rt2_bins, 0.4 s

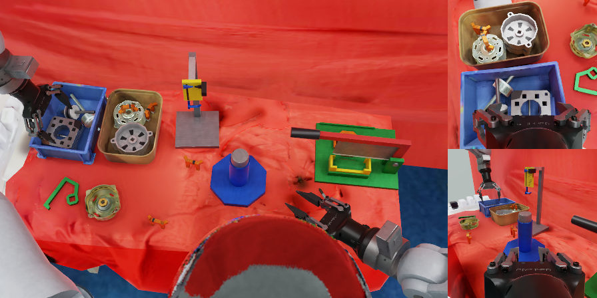R 374 -81 127, 54 77 -33, 82 -57 0, 35. L 526 480 64, -4 -35 -94, -99 13 -1, 99. Camera -33 21 1107, 46 5 -89, 12 -99 0

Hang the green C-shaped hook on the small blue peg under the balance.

0 128 128 128 128 128 128 170 128 128 136 128 128 128 7
